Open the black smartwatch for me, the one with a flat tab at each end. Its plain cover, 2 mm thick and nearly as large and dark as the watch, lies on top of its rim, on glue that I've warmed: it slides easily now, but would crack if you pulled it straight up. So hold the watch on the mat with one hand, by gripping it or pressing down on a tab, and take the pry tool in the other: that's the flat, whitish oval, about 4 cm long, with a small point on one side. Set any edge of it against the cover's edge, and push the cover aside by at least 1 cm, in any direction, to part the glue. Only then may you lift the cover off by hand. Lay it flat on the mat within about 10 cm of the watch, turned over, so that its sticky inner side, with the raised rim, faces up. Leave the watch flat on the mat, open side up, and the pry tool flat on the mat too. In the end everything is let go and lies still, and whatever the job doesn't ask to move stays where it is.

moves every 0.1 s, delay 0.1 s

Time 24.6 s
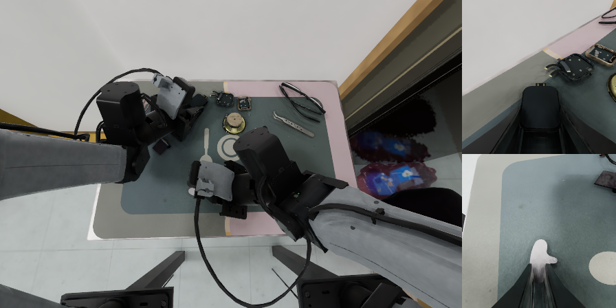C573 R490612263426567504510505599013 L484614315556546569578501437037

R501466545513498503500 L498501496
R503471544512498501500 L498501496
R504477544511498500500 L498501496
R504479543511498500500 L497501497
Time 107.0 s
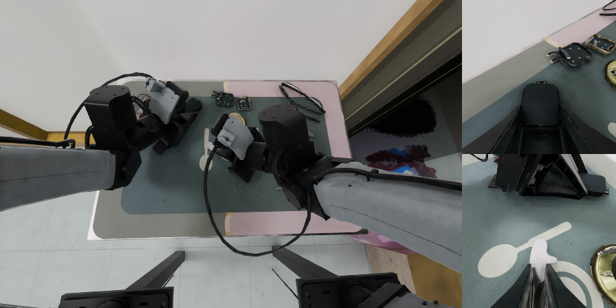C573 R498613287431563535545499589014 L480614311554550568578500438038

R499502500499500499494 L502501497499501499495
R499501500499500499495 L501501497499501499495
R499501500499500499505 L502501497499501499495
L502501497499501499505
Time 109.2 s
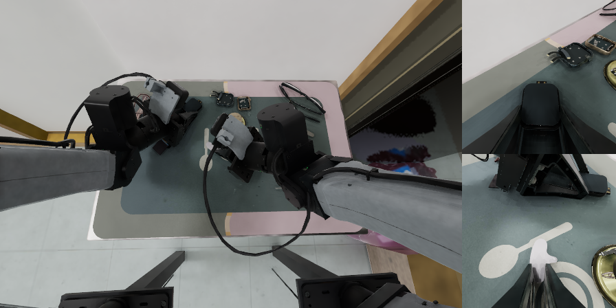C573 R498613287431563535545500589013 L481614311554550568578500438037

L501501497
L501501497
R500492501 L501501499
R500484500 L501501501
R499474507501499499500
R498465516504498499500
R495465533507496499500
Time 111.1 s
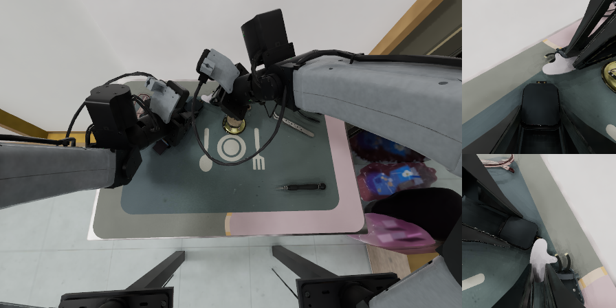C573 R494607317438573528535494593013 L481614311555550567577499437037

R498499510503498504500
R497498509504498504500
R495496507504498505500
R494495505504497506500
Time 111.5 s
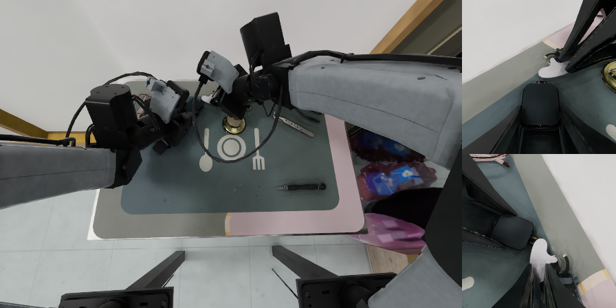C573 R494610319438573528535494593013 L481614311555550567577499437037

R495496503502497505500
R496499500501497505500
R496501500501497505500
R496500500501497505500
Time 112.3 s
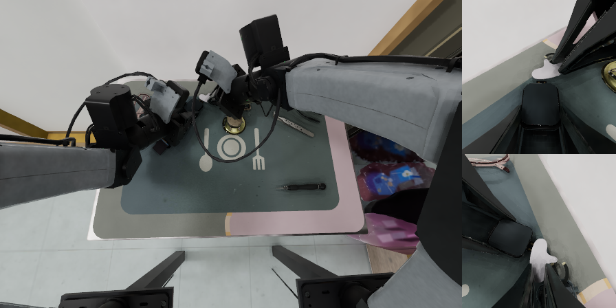C573 R493610319435571528534494594013 L481614311555550567577499437037

R497499498501497504500
R497499498501497503500
R497499498501497503500
R498499498501497503500
R498499499501497503500
R498499499501497503500
R498499498501498503500
R497499499501498503500
R498499499500498503500
R498498499501498503500
R497498499501498503500
R498498499501498503500
R498498499501498503500
R498498499501498503500
R498498499501498503500
R498498499501498503500
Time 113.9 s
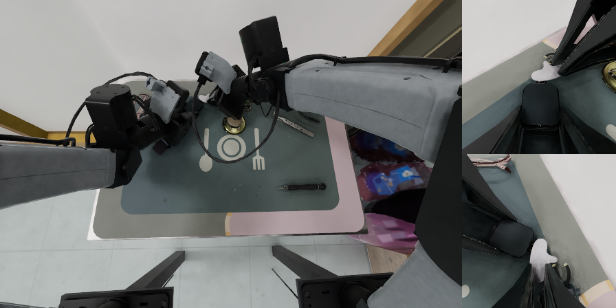C573 R492611319435570528533494594013 L481614311555550567577499437037

R498499499500498503500
hold
hold
hold
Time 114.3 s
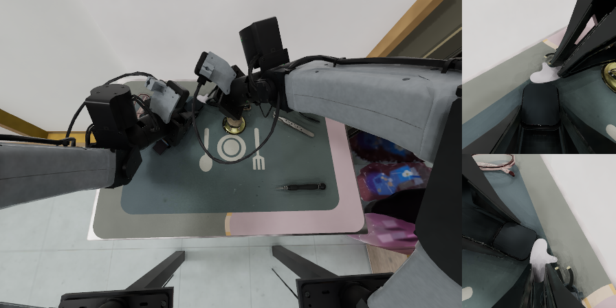C573 R491610319433569527532495595013 L481614311555550567577499437037

hold
hold
hold
hold
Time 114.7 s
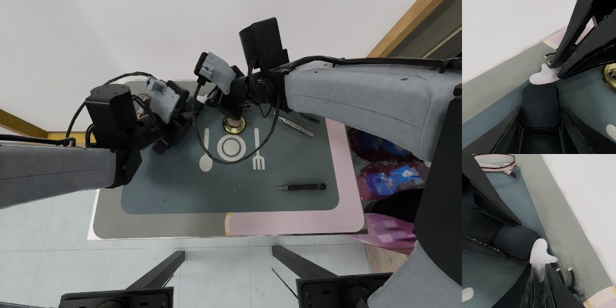C573 R491610318432568526531495595013 L481614311555550567577499437037

hold
R499500499
R498500498
R498500498
R499501498500500499500
R498500498
R497500497500499499500
R497500497
R496500497
R496500496
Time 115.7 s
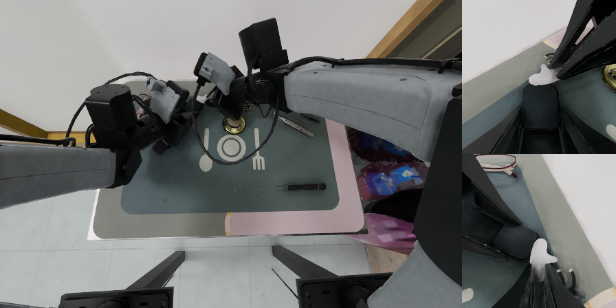C573 R491610318432568526531495595013 L481614311555550567577499437037

R495500496
R496500496500499500500
R496500496
R496500496
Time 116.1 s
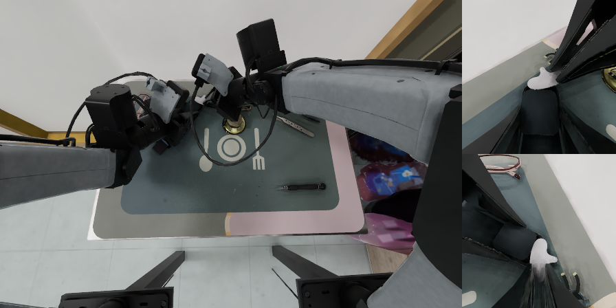C573 R490610318431568526530495595013 L481614311555550567577499437037

R496500496
R495500496499499499500
R496500496
R496500497
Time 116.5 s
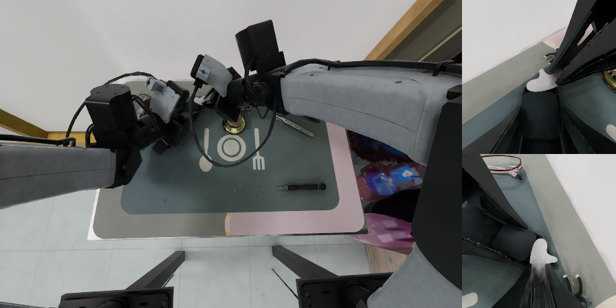C573 R489611317431568525530494595013 L481614311555550567577499437037

R497500497
R497500497
R498500498
R498500498
R498500498
R498500498
R499500498
R499500499
R499499499
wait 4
R498498500
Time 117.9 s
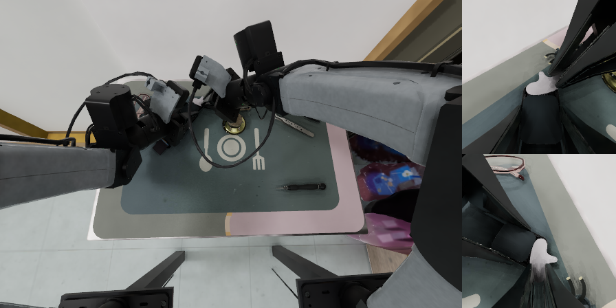C573 R489611317431568525529495596013 L481614311555550567577499437037

R499498501
R500499502
R501499502
R501499502
R501499502
R501499502
R501499502
R501499502
R501499502
R501499502
R506498506501502500500
R511497510501503500500
R512493512502504500500
R512488513503504501500
R513483514504504501500
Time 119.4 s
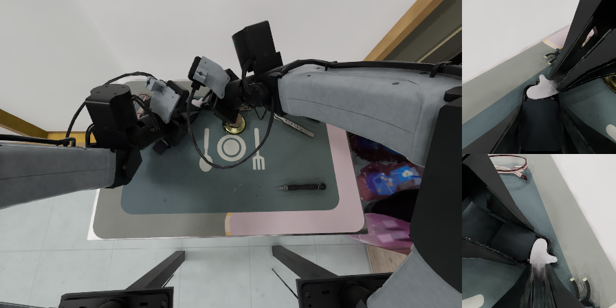C573 R488611316431569524529495596013 L481614311555550567577499437037

R514478515505505501500
R513474515506504501500 L500500500
R510469514507504502500 L500499500
R510468503507503503500 L501499501
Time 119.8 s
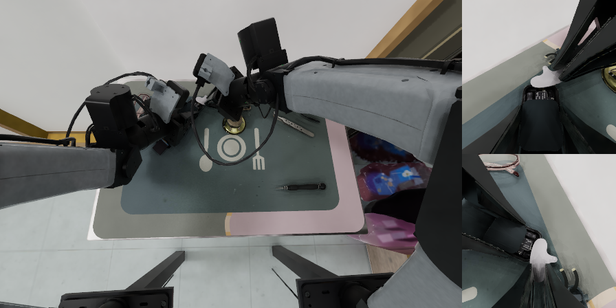C573 R491610318433569526531495595013 L481614311555550567577499437037

R512467493507502503500 L502498502
R516472478505502503500 L502498504
R518478469503503503500 L503499504
R515483475502503503500 L503499503
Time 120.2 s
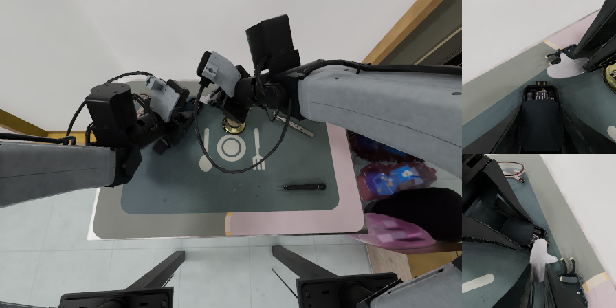C573 R494605313432568529532492594013 L481614312555550567578499437037

R512486473500505504500 L504499503
R510489469498507505500 L505500503
R509491472497506505500 L505500502
R506491470497507506500 L504500502
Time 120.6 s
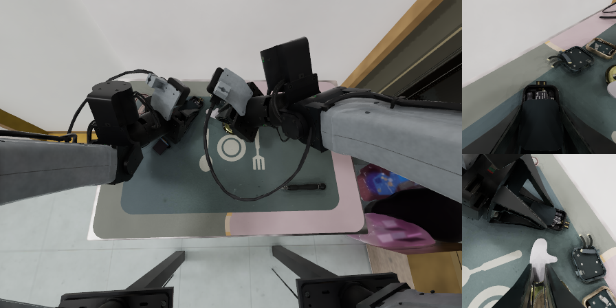C573 R499604303433567531536494593013 L482614313555550567578499437037

R506493466497507506500 L505500502
R505495469497506505500 L505500502
R505499471498505504500 L505500501
R506503472499505504500 L504500501
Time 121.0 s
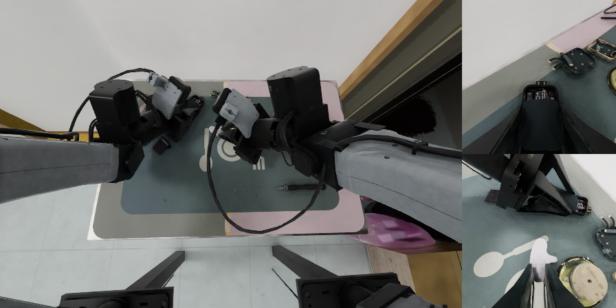C573 R500604293432566532541498591013 L482614314555550567578499437037

R506505472499504503500 L504500500
R505504477500503502500 L504500500
R504503482501502502500 L504500500
R503503485501502502500 L504500500
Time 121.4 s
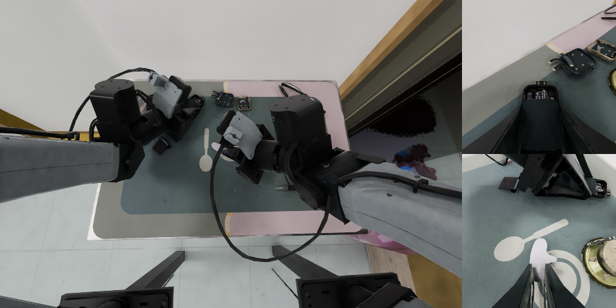C573 R502608284432566532543500590013 L482614314555550567578499437037

R503504490 L504500500
R502503494 L504501500
R501503496 L504500500
R501503496 L504501499
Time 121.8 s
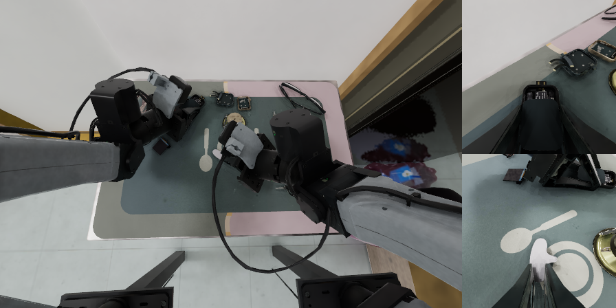C573 R502610281432565534544500590013 L482614314555550567578499437037

R502506496 L504501499
R502509497 L504501499
R502509497 L504501499
R502509496 L504501499
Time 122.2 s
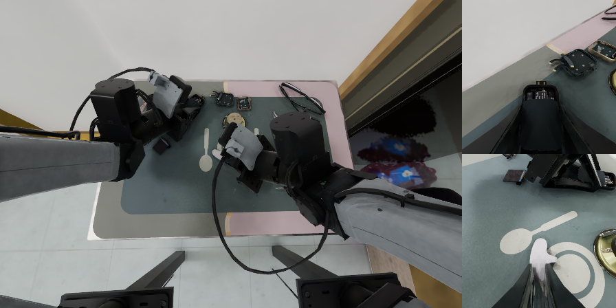C573 R502611281431564534544499590013 L482614314555550567578499437037

R502507497 L504501499
R502506496 L504501499
R502505496 L504501499
R502504497 L504501499
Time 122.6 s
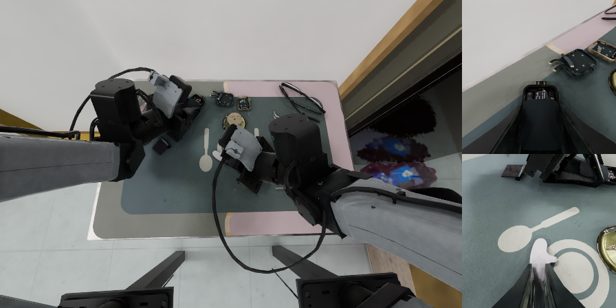C573 R502612281432564534544499590013 L482614314555550567578499437037

R502503497 L504501499
R502503497 L504501499
R502503497 L504501499
R502502497 L504501499
R502503497 L504501499
R502503497 L504500499
R502503497 L504500499
R502502497 L504501499
R502502497 L504501499
R501502497 L504501499
R501501498 L504500499
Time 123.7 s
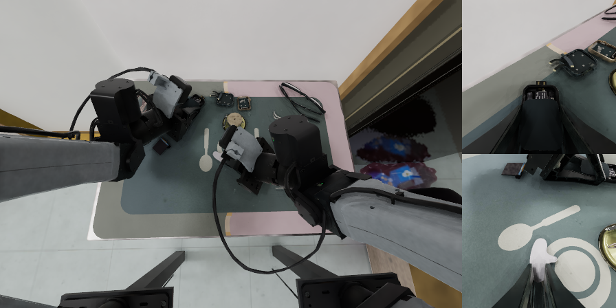C573 R502613281432564534544499590013 L482614314555550567578499437037

R501502498 L504501499
R501501498 L504500499
R501502498 L504501499
R501502498 L504501499
R501502498 L504500499
R501501498 L504501499
R501501498 L504500499
R501501498 L504501499
R501501498 L504501499
R501501498 L504501499
L504501499
L504501499
R500500499500500501532 L502500499500500500515
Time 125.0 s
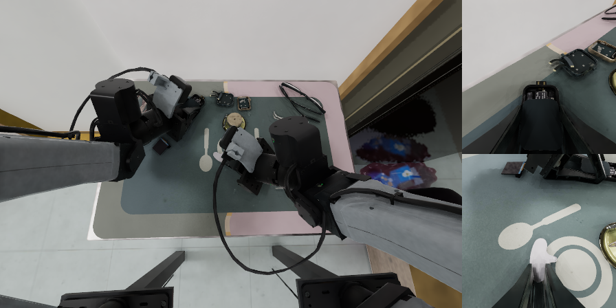C573 R502613281432564534545500590013 L482614314555550567578499437037

R500500499500500500532 L501498499500500500515
R500500499500500500517 L500498499500500500510
hold
L499498500
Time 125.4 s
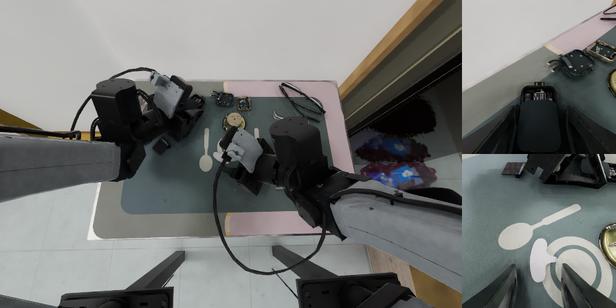C573 R502613281431564534545500590044 L483614314555550567578499437051

L500498500
L499497499
L498495499
L497495497500500501500
L496493496
L495494494500501502500
L494494492
L493494491500501502500
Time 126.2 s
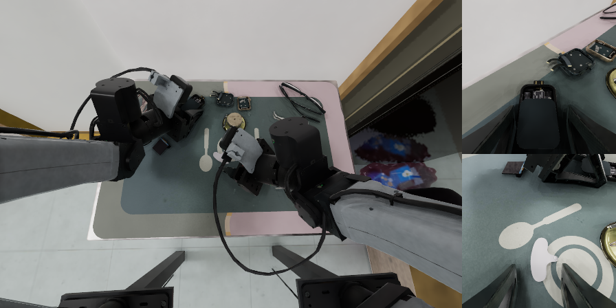C573 R502613280431564534545500590044 L482614313555551566578498437052

L492495490
L492495490500500502500
L493496490
L494496491
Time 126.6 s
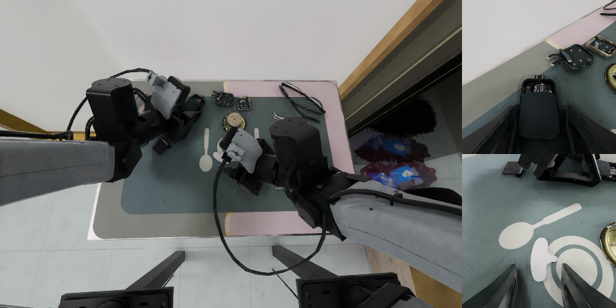C573 R502613280431564534545500590044 L481614312554553565578498437052

L494497492501501502500
L495497492
L495497493
L495497493
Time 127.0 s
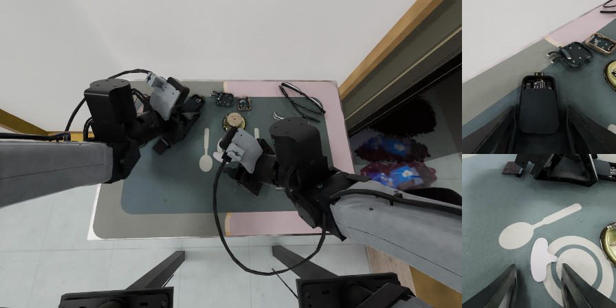C573 R502613280431564534545500590044 L481614312554554565578498437052

L495497493
L495497493
L495497493
L495496493
L497497495
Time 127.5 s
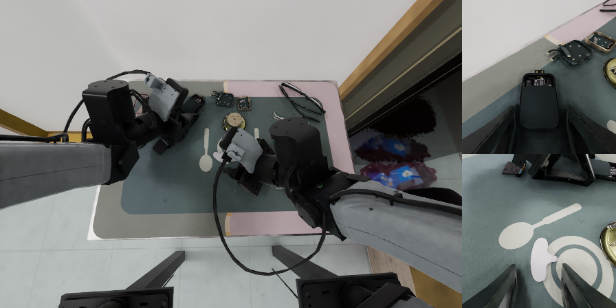C573 R502613280431564534545500590044 L480614311554554565578498437052

L500497498
L500497499
L500497499
L500497499
L501497499
L501496499
L500497499
L501497499
L501496499
L501497499
L501497499
L500498500500500500495
L499499500500500500495
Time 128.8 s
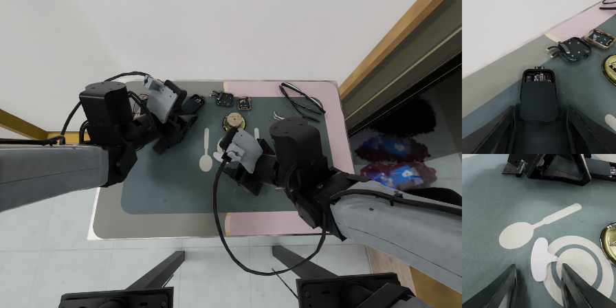C573 R503613280431564534545500590044 L479614310553554565578499437051

L500499500500500500494
L501499500500500500494
L501499500500500500494
L502499500500501500494
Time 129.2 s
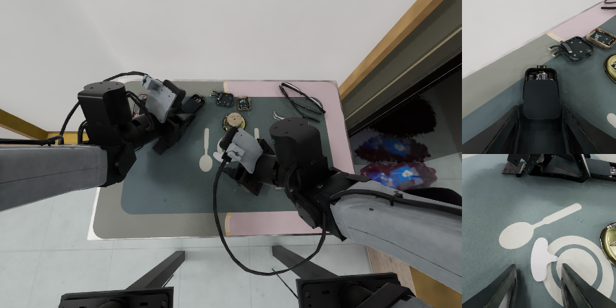C573 R503613280431564534545500590044 L478614310553555565578499438042

L502498500500501500494
L503498500500501500494
L503498500500501500494
L504498500501501500494
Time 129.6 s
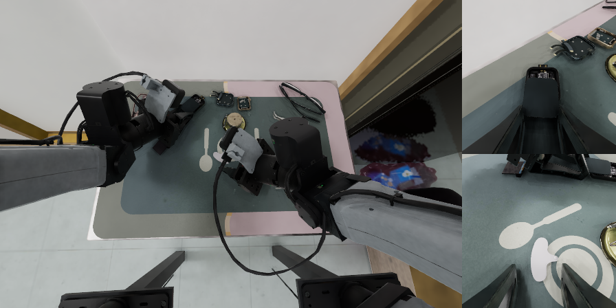C573 R503613280431564534545500590044 L478614310552555565578499438034

L504498500501501500494
L504499500501501500495
L504499499500501500495
R500488500500500500523 L503490499500501500507
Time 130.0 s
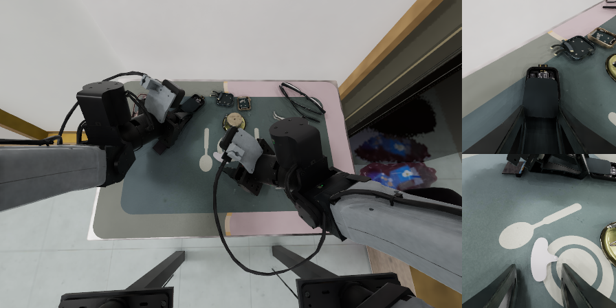C573 R503613280431564534545500590044 L478614310552555565578499438033

R500477500500500500523 L502479500
R501462502496503505511 L504464499498500496500
R499451507493506511500 L506451500498499492500
R500453510488511518500 L512448502495497485500
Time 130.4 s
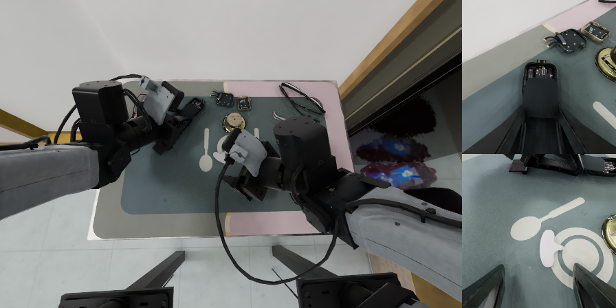C573 R505609277433567531546505589066 L478613305552562559579492439033

R502461510482514522500 L518445504495495479500
R505472505476514524500 L523448503492494475500
R506476502473514525500 L526453499489494473500
R506477500473514526500 L526455498488494472500
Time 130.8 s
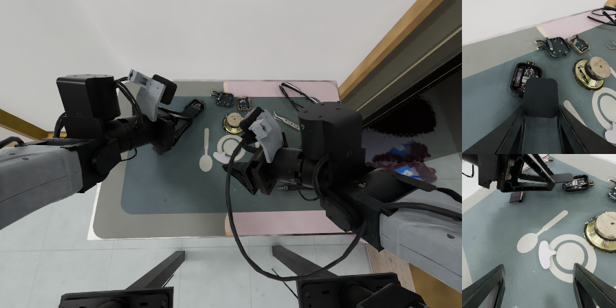C573 R507600279427560532557528577066 L480607301557563553581470450033

R507478497472514526500 L529455496488495471500
R508481495471514526500 L530456494487495471500
R508481495471514526500 L530459490485496471500
R509482495470514526500 L530463487483496471500
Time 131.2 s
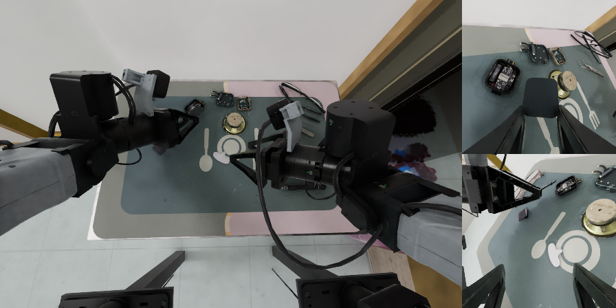C573 R511595280419549532558559556066 L485600298566557549575443466033

R510482496469514526500 L530466483482496471500
R510483496469514526500 L530466483482495471500
R510483496469514526500 L529465483482495471500
R511484495468514525500 L528465483481495470500
